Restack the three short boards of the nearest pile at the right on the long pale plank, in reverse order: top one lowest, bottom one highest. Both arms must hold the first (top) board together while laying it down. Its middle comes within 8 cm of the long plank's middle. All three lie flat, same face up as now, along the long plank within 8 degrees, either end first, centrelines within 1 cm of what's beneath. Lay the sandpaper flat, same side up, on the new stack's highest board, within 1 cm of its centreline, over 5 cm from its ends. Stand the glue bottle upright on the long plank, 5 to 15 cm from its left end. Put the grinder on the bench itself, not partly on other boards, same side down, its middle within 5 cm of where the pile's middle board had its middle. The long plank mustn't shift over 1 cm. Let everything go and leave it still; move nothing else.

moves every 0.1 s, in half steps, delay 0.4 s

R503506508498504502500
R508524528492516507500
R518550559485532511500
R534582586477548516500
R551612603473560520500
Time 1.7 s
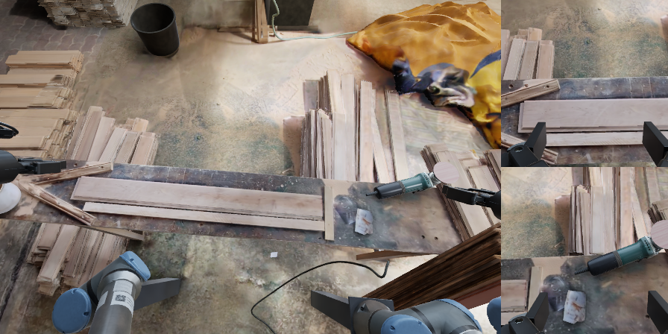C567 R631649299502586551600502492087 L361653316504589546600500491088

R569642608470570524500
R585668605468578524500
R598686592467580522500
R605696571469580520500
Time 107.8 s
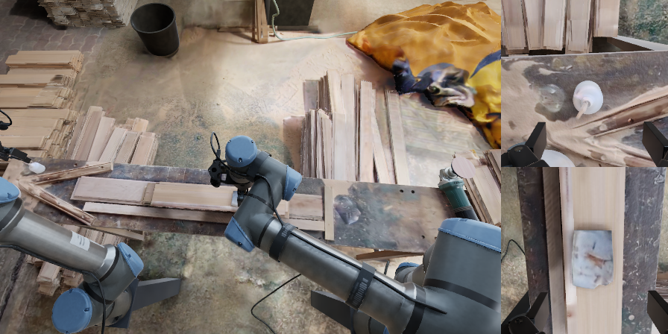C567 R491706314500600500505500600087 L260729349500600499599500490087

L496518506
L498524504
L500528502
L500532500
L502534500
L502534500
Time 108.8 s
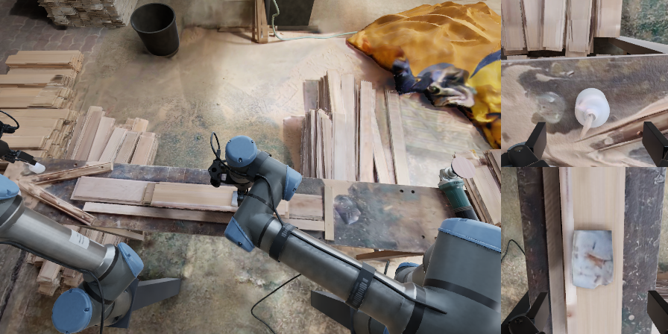C567 R491706314500600500505500600087 L259737350500600500599500490087

L502532500
L502522500
L500514500500500500472
L502512500500500500472
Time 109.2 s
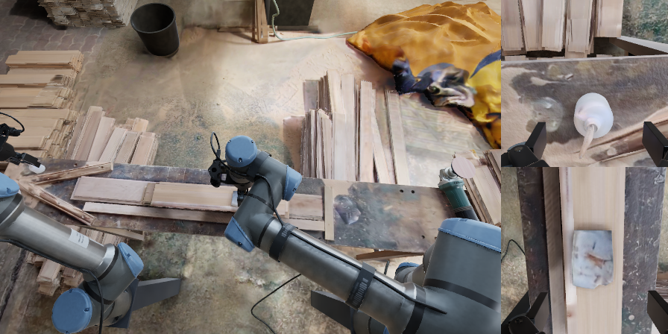C567 R491706314500600500505500600087 L259743350500600500599500490087

L502512500500500500464
L502508500500500500481
L500502500500500500485
L502498500500500500493
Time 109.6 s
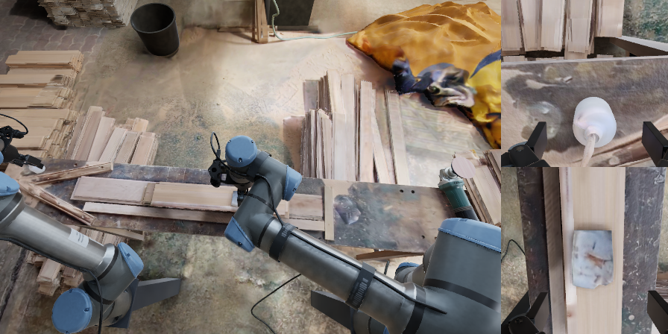C567 R491706314500600500505500600087 L259746350500600500599500490078

L502496500500500500486
L502494500500500500492
L500492500500500500460
L500490500500500500460
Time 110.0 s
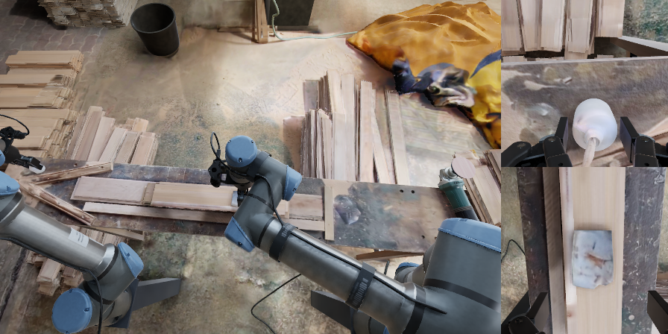C567 R491706314500600500505500600087 L259747350500600500599500490048

L500488500500500500460
L500486500502500500460
L500478500
L500472500
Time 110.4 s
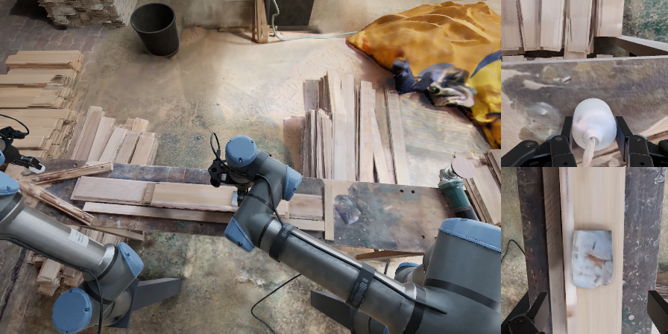C567 R491706314500600500505500600087 L259747350500600499599500490042

L500456500
L498444500
L498456500
L500480500
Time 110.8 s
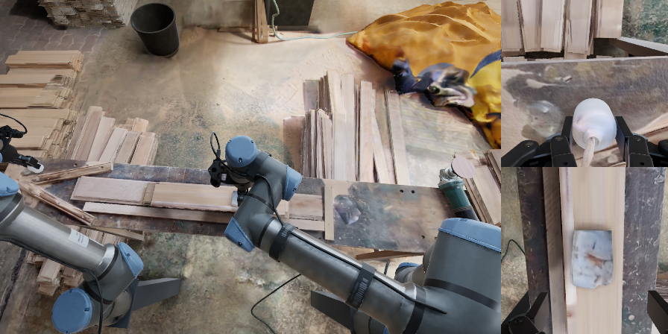C567 R491706314500600500505500600087 L259745350501600500599499490041

hold
hold
hold
L516496499500504500490
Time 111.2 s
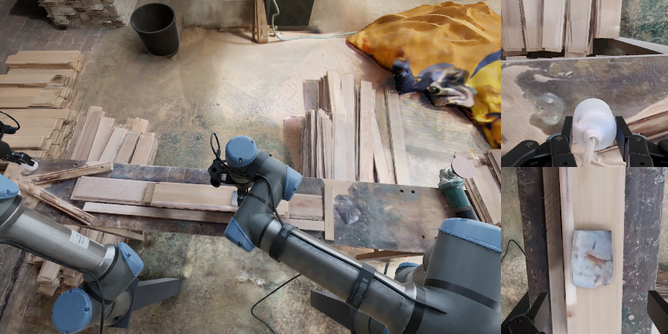C567 R491706314500600500505500600087 L259737350501600500599499490041

L560492496500510500490
L623490488500518500490
L681490474500524500490
L715496455500530500490
L730502434500532502490
L723512419500532502490
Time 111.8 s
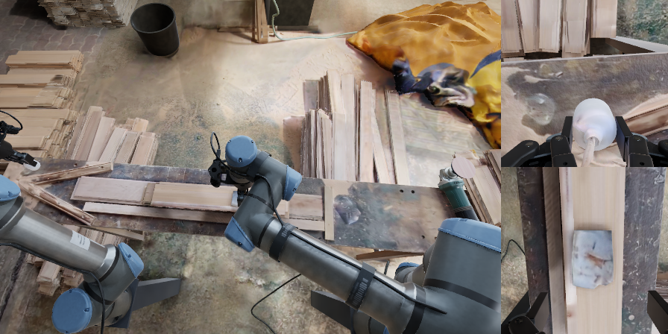C567 R491706314500600500505500600087 L265736350501600500599499486041

L699516414500528500490
L655518423500524500490
L599514447500516500490
L542508475500508500490
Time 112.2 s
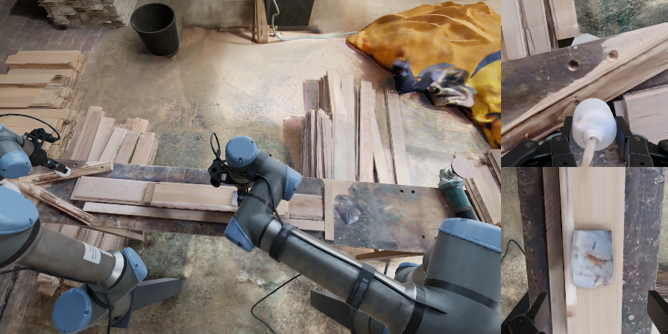C567 R491706314500600500505500600087 L304736341500600500595500468041

L510504493
hold
hold
hold
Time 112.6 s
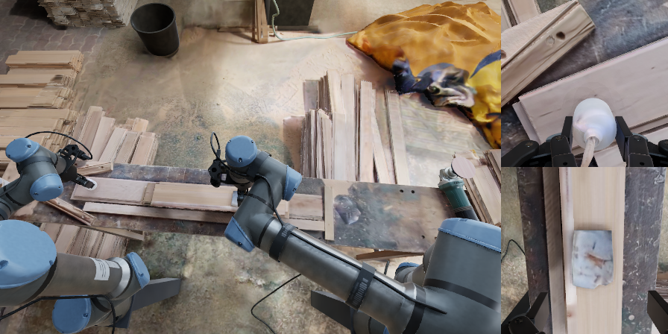C567 R491706314500600500505500600087 L329739328500600500590500456041

L500508500
L500516500
L500520500
L502518498
L502512498
L500508500
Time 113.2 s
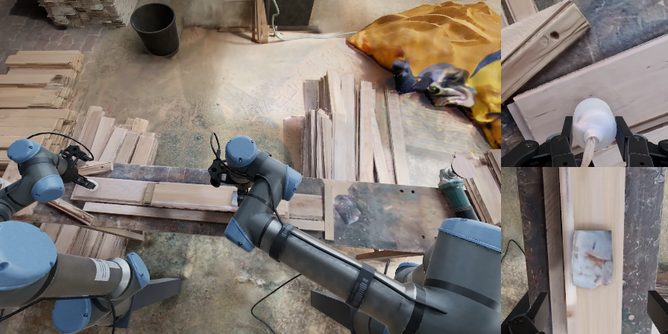C567 R491706314500600500505500600087 L330740328500600500589500455041

L500506500500500500540
L500504500500500500540
L500500500500500500540
L500500500500500500539
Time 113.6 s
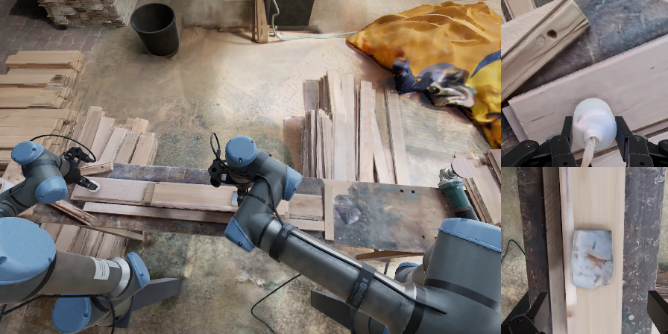C567 R491706314500600500505500600087 L330742328500600500589500455041

L500492500500500500526
L500486500500500500514
L500452500
L500424500
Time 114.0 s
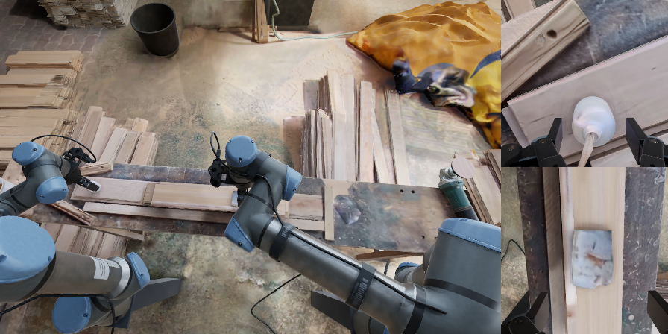C567 R491706314500600500505500600087 L330743328500600500589500455068

L498396502
L500392500
L500394500
L500398500
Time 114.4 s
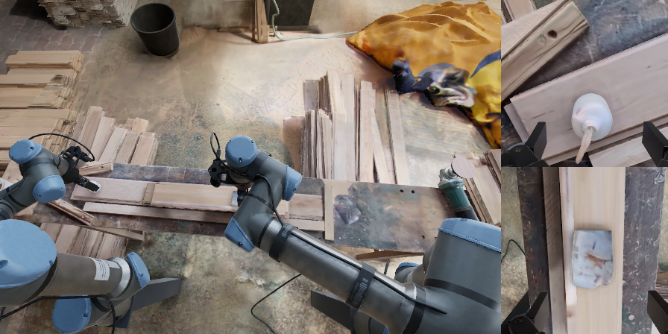C567 R491706314500600500505500600087 L330738328501600500589499455087

L498438500
L500472500
hold
hold
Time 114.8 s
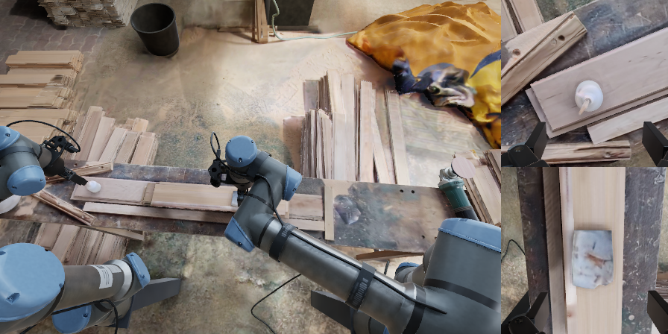C567 R491706314500600500505500600087 L330719328501600500589499455087

hold
hold
hold
hold
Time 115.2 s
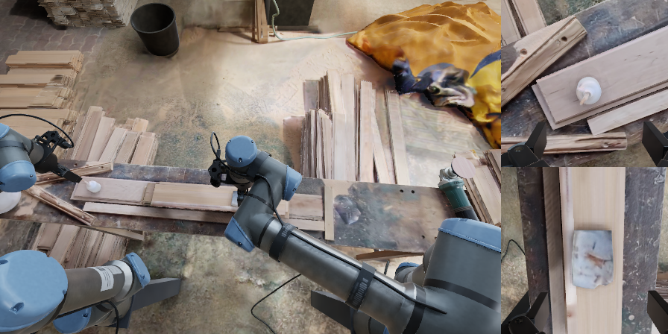C567 R491706314500600500505500600087 L330713328500600500589500455087

hold
hold
hold
hold
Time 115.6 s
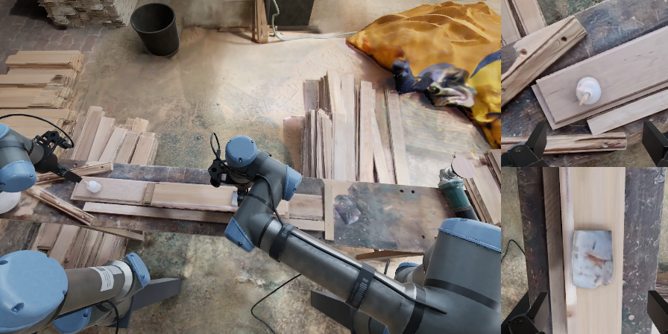C567 R491706314500600500505500600087 L330713328500600500589500455087

hold
hold
hold
hold
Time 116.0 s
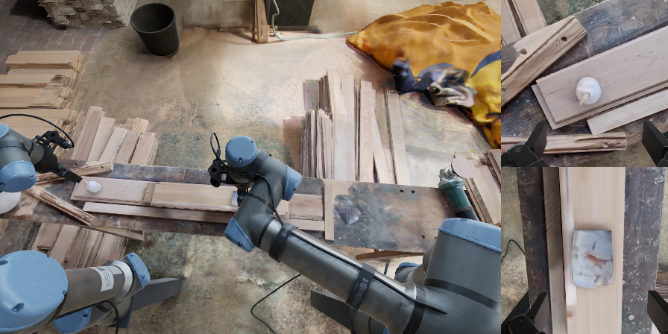C567 R491706314500600500505500600087 L330713328500600500589500455087

done
